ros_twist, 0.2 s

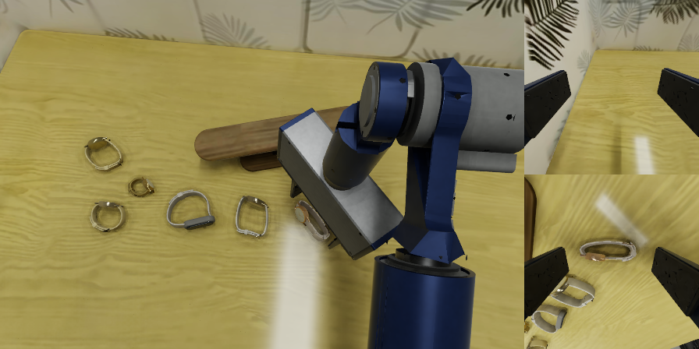R 429 -134 53, 5 5 -100, -77 -64 -7, 83. L 389 401 142, 93 1 -36, 2 -100 1, 86. Camera 271 -94 561, 39 8 -92, 10 -99 -5

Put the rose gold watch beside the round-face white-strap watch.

right_twist: {linear: {x: 0.008, y: -0.136, z: 0.126}, angular: {x: 0.00, y: 0.00, z: 0.00}}
right_gripper: {position: 0.083}
left_twist: {linear: {x: 0.000, y: 0.000, z: 0.000}, angular: {x: 0.00, y: 0.00, z: 0.00}}
left_gripper: {position: 0.086}
